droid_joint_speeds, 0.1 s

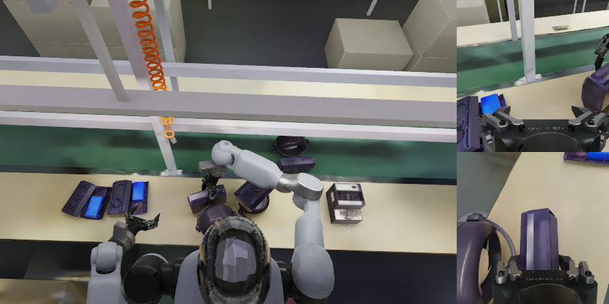R joints 0 81 -51 74 5 -37 -80, 397 117 106, -28 29 -91, 90 40 -16, 62. L joints 128 -71 -75 -136 -28 32 31, 305 347 176, 79 -21 -58, -26 -96 -2, 102. Camera -86 19 1341, 51 0 -86, 3 -100 2

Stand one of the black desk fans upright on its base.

[0.03, 0.00, -0.10, 0.00, 0.05, -0.07, 0.10, 0.78, 0.00, 0.00, 0.00, 0.00, 0.00, 0.00, 0.00, 0.00]
